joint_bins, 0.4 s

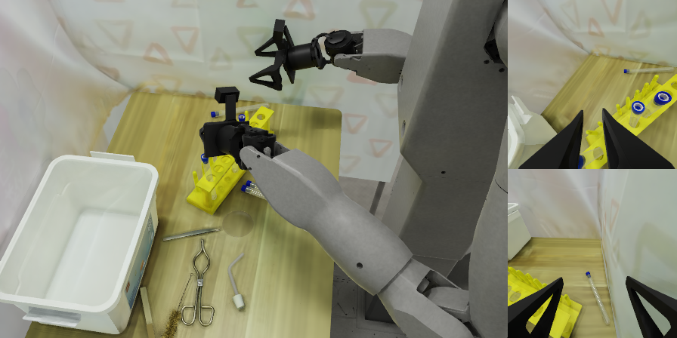R joints 32 -5 -3 126 -4 -25 0, 439 -261 184, 94 -3 -35, -2 -100 3, 89. L joints 1 23 -30 -113 -11 35 28, 515 -26 188, 60 -61 -51, -79 -52 -31, 26. Camera 318 697 1002, 8 -61 -79, -99 -13 0

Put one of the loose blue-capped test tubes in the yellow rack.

128 128 128 128 128 128 128 253 163 118 100 163 117 106 159 76
